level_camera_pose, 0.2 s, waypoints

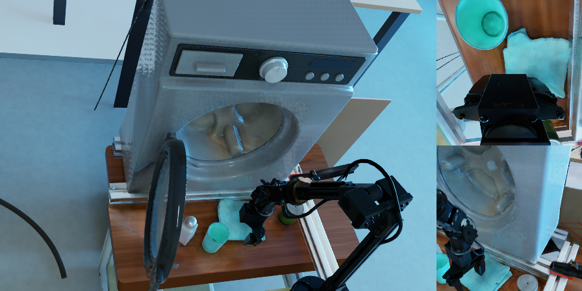R 352 890 489, 2 100 -2, -2 2 100, 50. Camera 937, 24 76 61, 95 -30 0
R588723372502600498498502600050

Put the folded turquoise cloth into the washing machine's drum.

R587724373501600499496501600050
